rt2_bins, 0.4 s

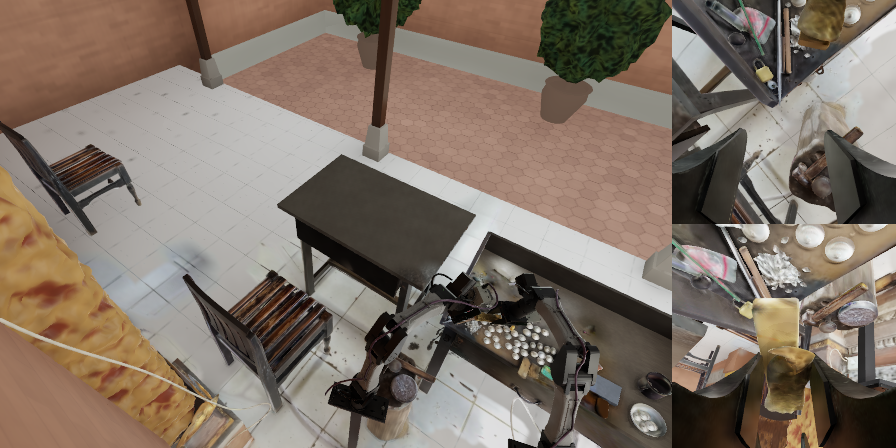R 408 -111 127, 10 27 -96, -94 -29 -18, 36. L 361 33 192, 45 -49 -74, -85 -49 -19, 63. Camera -433 259 1379, 66 21 -72, 30 -95 0

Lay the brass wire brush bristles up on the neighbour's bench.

0 131 139 129 131 127 134 255 133 116 122 127 124 116 72
